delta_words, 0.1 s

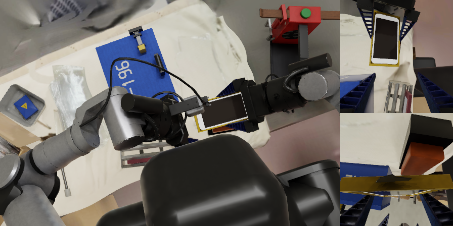R 158 1008 178, -68 73 -7, 27 16 -95, 86. L 56 937 125, 60 80 6, 29 -15 -95, 86. Camera 1110, 0 99 17, 100 0 0

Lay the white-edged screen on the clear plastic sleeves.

R right 7 down 4 away 2 tipnear 3 cw 2 tipright 1 close 41 L right 10 down 8 near 2 tipaway 3 cw 3 tipleft 2 open 15
